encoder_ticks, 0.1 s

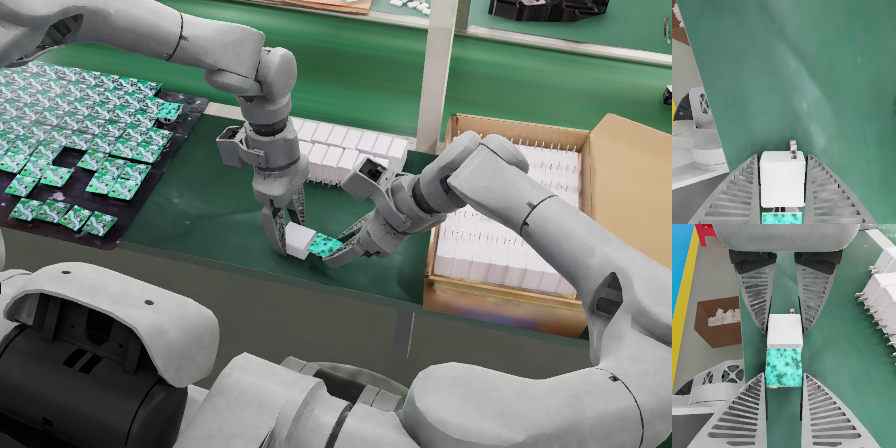R joints -18 -41 -79 -99 38 -43 42, 513 49 34, 5 58 -81, 100 -9 0, 40. L joints -26 30 135 -92 128 -32 45, 522 143 21, -1 -9 -100, 100 -9 0, 53. Camera -192 -234 949, 62 25 -75, 38 -93 0
1843,1578,1147,926,2485,1555,2527,40,1752,2389,3587,1003,3502,1686,2558,53

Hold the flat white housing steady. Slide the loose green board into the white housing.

1843,1579,1145,928,2484,1551,2528,36,1751,2388,3590,1005,3499,1689,2558,47
